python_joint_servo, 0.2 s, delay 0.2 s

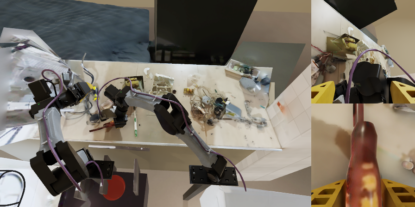R joints 57 144 119 -52 -19 -53, 242 198 13, -16 36 -92, 92 39 -1, 35. L joints 34 59 44 -32 62 -16, 280 292 241, 76 -56 -33, -8 -59 81, 60. Camera -193 -21 877, 55 2 -84, 5 -100 1
right.servo_j([0.998, 2.506, 2.083, -0.916, -0.337, -0.924])
right.gripper.move(0.035)
left.servo_j([0.593, 1.026, 0.772, -0.555, 1.090, -0.275])
left.gripper.move(0.060)

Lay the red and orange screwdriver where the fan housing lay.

right.servo_j([0.996, 2.484, 2.201, -1.057, -0.338, -0.926])
right.gripper.move(0.031)
